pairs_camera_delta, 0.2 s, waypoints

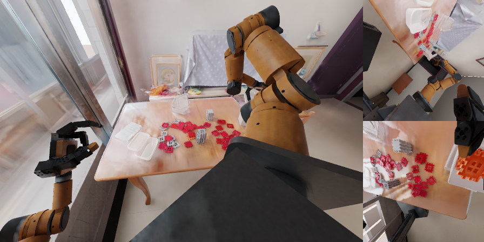R 546 -122 877, -27 80 53, -81 -49 33, 51, tips -94 -73 150, -108 -130 151, -79 -143 151, -38 -90 42, -19 -109 35. L -335 65 463, 97 -19 18, -26 -71 65, 69, tips -93 70 152, -117 143 154, -92 160 151, -37 91 42, -18 109 35. Base. Head -38 42. Camera 686, 0 -75 -66

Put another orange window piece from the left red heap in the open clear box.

R: position x=+0 y=+3 z=+3 rotation rx=-0.1 ry=+0.0 rz=+0.0 grip=-2 thumb thumb_x=+0 thumb_y=+1 thumb_z=+1 index index_x=+0 index_y=+0 index_z=+1 middle middle_x=+0 middle_y=-1 middle_z=+0 ring ring_x=+0 ring_y=+0 ring_z=+0 little little_x=-1 little_y=-1 little_z=-1 | L: position x=+0 y=+0 z=+0 rotation rx=+0.1 ry=+0.1 rz=+0.0 grip=-1 thumb thumb_x=+0 thumb_y=+0 thumb_z=+0 index index_x=+0 index_y=+0 index_z=+0 middle middle_x=-1 middle_y=+1 middle_z=+0 ring ring_x=+0 ring_y=+0 ring_z=+0 little little_x=+0 little_y=+0 little_z=-1 | base forward=+0 left=+0 turn_left=+0.0 | head pan=+0.2 tilt=+0.0
